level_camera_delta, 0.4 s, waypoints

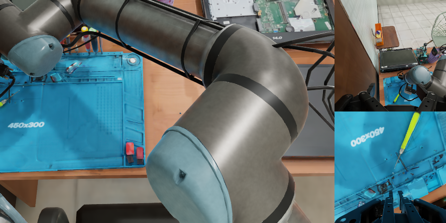R -293 799 493, 0 98 19, -93 -8 37, 14. L -404 376 376, 3 83 56, 100 3 -9, 88. Camera 835, 3 90 43, 100 -4 0

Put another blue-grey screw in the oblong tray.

R652487434495481497499
